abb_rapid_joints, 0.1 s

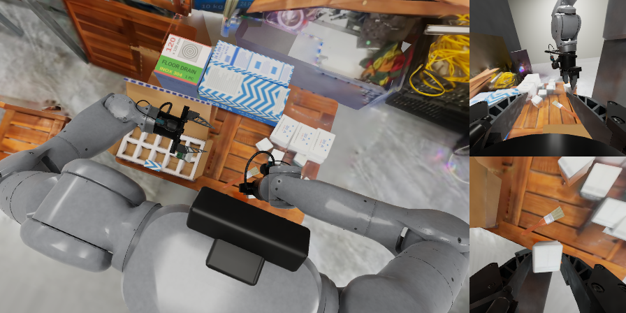R joints -44 -53 -16 -110 118 19 -53, 174 -15 91, -4 21 -98, 35 -91 -21, 44. L joints 105 -37 -70 -81 -31 -38 -65, 250 173 198, 14 -95 -26, -98 -10 -14, 70. Camera 71 18 1021, 19 7 -98, 38 -92 1
T_ROB_R: MoveAbsJ [-44.0,-52.5,-15.6,-110.0,118.0,19.2,-53.1], vmax, fine, tool0;
T_ROB_R: g_MoveTo 43.8;
T_ROB_L: MoveAbsJ [104.5,-37.2,-70.2,-81.4,-30.7,-38.1,-64.8], vmax, fine, tool0;
T_ROB_L: g_MoveTo 69.8;

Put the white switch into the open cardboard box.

T_ROB_R: MoveAbsJ [-47.5,-52.3,-8.1,-107.8,117.6,19.6,-41.4], vmax, fine, tool0;
T_ROB_R: g_MoveTo 0.0;
T_ROB_L: g_MoveTo 70.5;
